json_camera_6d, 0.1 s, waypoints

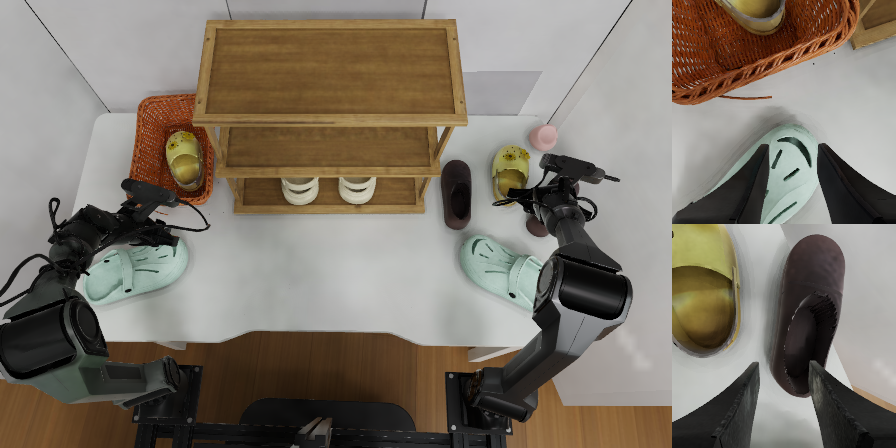R 460 -40 1010, 30 3 95, 90 33 -29, 34. L -378 10 964, 12 4 99, 95 30 -13, 36. Camera 1021, -1 -37 -93
{"right": {"position": [0.460, -0.040, 1.010], "rotation": [0.323, -0.943, -0.077, 0.897, 0.331, -0.293], "gripper": 0.034}, "left": {"position": [-0.378, 0.010, 0.964], "rotation": [0.302, -0.953, 0.003, 0.946, 0.299, -0.127], "gripper": 0.036}}

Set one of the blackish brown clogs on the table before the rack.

{"right": {"position": [0.466, -0.036, 1.034], "rotation": [0.309, -0.948, -0.081, 0.903, 0.319, -0.287], "gripper": 0.034}, "left": {"position": [-0.378, 0.010, 0.964], "rotation": [0.309, -0.951, 0.001, 0.943, 0.306, -0.133], "gripper": 0.036}}
